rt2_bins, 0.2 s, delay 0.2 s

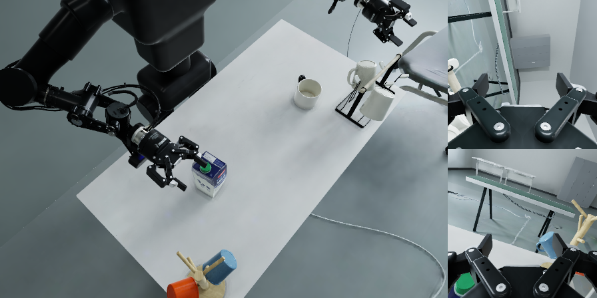R 428 -338 248, 98 10 -15, 14 -95 27, 87. L 604 445 266, 97 -23 -6, 3 -12 99, 87. Camera 680 -524 998, -30 35 -89, 75 66 0

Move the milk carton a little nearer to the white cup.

0 121 139 121 137 133 127 0 128 128 128 128 128 128 0
